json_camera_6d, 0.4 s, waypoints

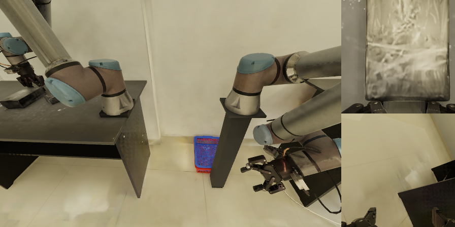R 311 271 553, -75 51 43, -57 -82 -2, 87. L -851 -149 874, 4 81 59, -100 5 1, 54. Camera 1115, -3 -81 -59
{"right": {"position": [0.311, 0.271, 0.553], "rotation": [-0.342, 0.259, -0.903, -0.572, -0.820, -0.019], "gripper": 0.087}, "left": {"position": [-0.851, -0.149, 0.874], "rotation": [0.020, 0.591, -0.806, -0.999, 0.047, 0.010], "gripper": 0.054}}

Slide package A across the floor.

{"right": {"position": [0.311, 0.271, 0.553], "rotation": [-0.342, 0.259, -0.903, -0.571, -0.820, -0.019], "gripper": 0.087}, "left": {"position": [-0.852, -0.129, 0.846], "rotation": [0.040, 0.590, -0.806, -0.999, 0.052, -0.012], "gripper": 0.054}}
